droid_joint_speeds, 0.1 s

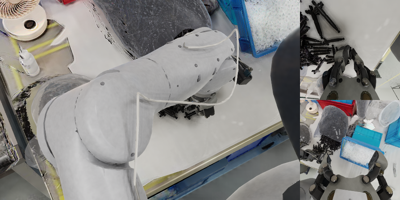R joints -60 -23 102 -123 -14 12 80, 450 -333 259, 75 24 -62, 31 -95 1, 121. L joints 148 97 -143 -83 -21 -17 -49, 362 -70 12, 0 -8 -100, -100 3 -1, 6. Camera 91 210 843, 38 -20 -90, -47 -88 0

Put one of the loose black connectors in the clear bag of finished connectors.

[0.00, 0.00, 0.00, 0.00, 0.00, 0.00, 0.00, 0.00, 0.00, 0.00, 0.00, 0.05, 0.00, -0.03, -0.01, 1.00]
